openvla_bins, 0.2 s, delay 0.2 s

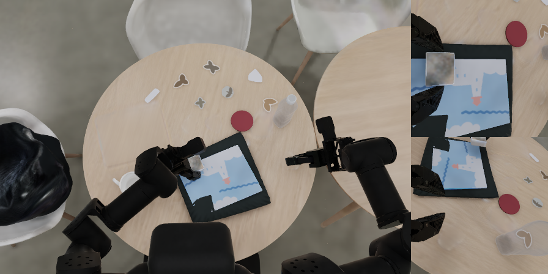R 306 81 1322, -49 11 86, 85 -18 50, 35. L -37 102 1377, 40 14 91, 37 88 -30, 63. Camera 1427, -1 -32 -95

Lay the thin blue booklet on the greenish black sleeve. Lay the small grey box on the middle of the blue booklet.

128 128 128 128 128 128 96 147 139 129 129 127 126 60
